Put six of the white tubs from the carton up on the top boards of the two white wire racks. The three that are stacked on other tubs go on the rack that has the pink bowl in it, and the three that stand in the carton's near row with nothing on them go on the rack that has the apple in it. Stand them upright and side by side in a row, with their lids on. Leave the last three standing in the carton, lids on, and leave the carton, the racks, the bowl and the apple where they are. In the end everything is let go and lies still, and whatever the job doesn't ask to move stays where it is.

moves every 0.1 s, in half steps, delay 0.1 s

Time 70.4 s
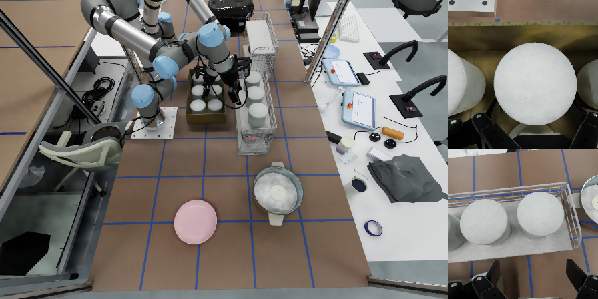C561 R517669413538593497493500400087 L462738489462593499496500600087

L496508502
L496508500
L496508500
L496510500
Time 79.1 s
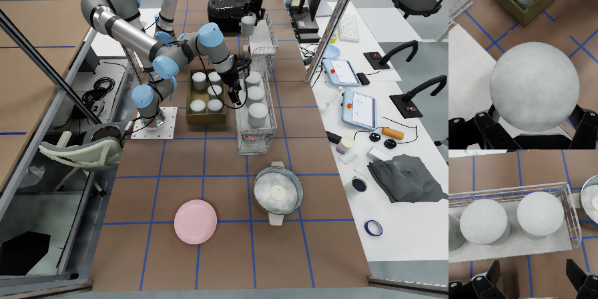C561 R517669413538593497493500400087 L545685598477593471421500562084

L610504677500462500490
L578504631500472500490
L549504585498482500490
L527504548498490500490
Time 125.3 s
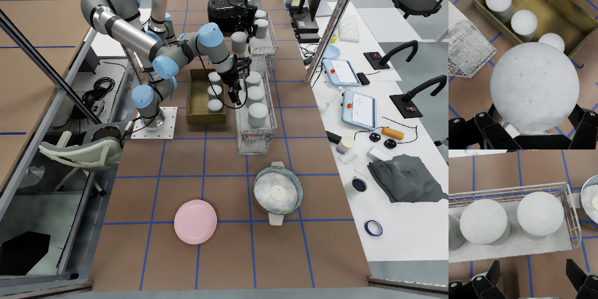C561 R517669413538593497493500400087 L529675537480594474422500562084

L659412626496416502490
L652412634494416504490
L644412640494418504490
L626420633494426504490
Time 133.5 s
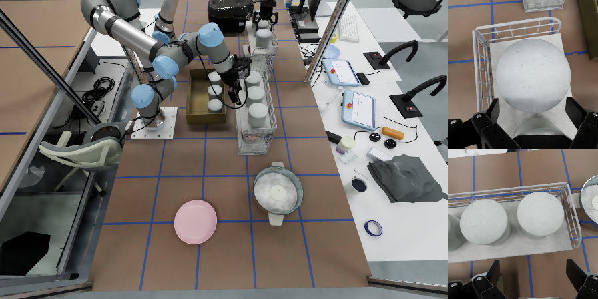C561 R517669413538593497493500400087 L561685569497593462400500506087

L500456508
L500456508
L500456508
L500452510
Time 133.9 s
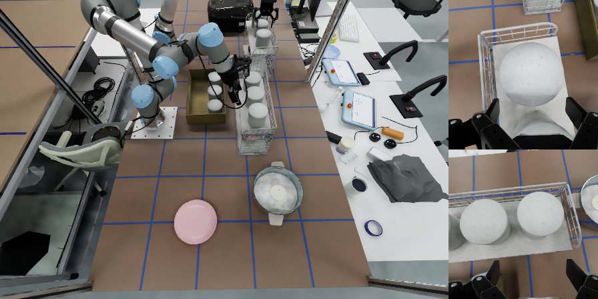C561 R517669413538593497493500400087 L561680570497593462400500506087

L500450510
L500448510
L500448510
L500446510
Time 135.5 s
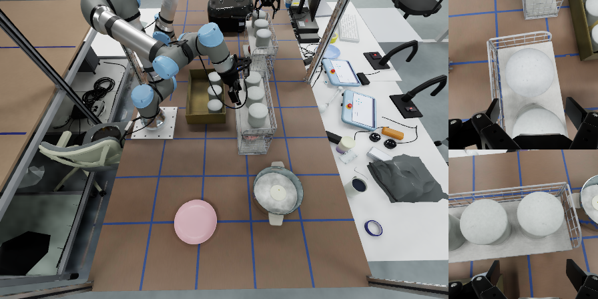C561 R517669413538593497493500400087 L561669573498593462400500507087

hold
hold
hold
hold
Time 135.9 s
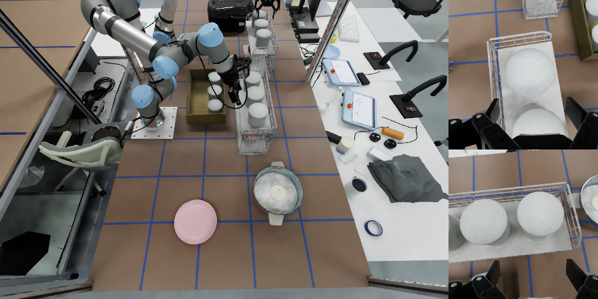C561 R517669413538593497493500400087 L561669573498593462400500507087

hold
hold
hold
hold
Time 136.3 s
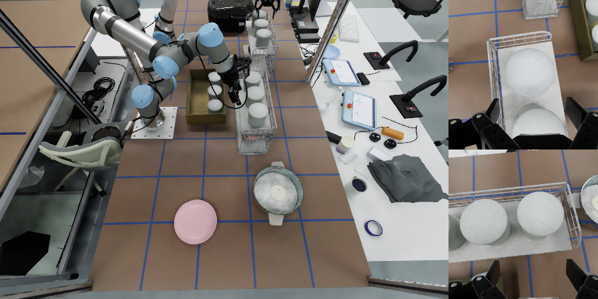C561 R517669413538593497493500400087 L561669573498593462400500507087

hold
hold
hold
hold
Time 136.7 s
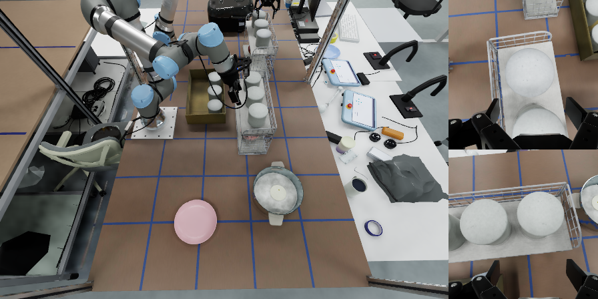C561 R517669413538593497493500400087 L561669573498593462400500507087

done
